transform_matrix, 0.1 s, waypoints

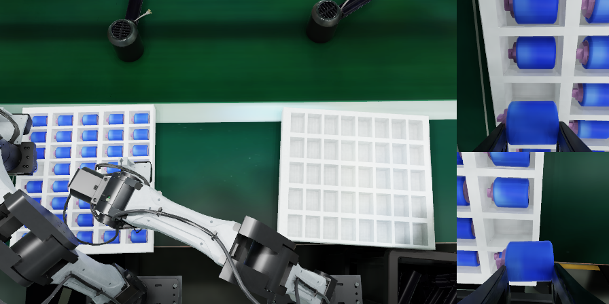R 168 172 102, 1 4 -100, 9 -100 -3, 33. L 280 443 85, 5 5 -100, 2 -100 -5, 36. Camera 49 -9 1060, 26 0 -97, -1 -100 0
right matrix: 0.996 0.086 0.013 0.168 0.085 -0.996 0.036 0.172 0.016 -0.035 -0.999 0.102; gripper: 0.033
left matrix: 0.999 0.022 0.047 0.280 0.019 -0.999 0.047 0.443 0.048 -0.046 -0.998 0.085; gripper: 0.036

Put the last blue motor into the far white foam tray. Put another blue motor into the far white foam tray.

right matrix: 0.997 0.075 0.021 0.168 0.074 -0.996 0.059 0.182 0.025 -0.057 -0.998 0.108; gripper: 0.023
left matrix: 0.999 0.009 0.051 0.281 0.007 -0.999 0.050 0.443 0.052 -0.050 -0.997 0.084; gripper: 0.024
